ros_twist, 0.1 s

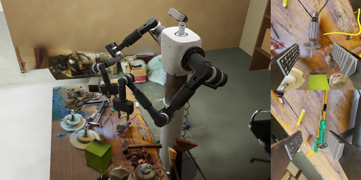R 478 -86 102, -20 25 -95, 70 -64 -31, 47. L 475 154 128, -2 3 -100, -67 74 3, 61. Camera 871 1473 1297, -28 -78 -56, -94 34 0

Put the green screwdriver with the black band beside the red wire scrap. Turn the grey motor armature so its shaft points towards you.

right_twist: {linear: {x: 0.019, y: -0.031, z: -0.057}, angular: {x: -0.07, y: 0.06, z: -0.10}}
right_gripper: {position: 0.046}
left_twist: {linear: {x: 0.000, y: -0.027, z: -0.070}, angular: {x: -0.01, y: 0.01, z: -0.15}}
left_gripper: {position: 0.060}
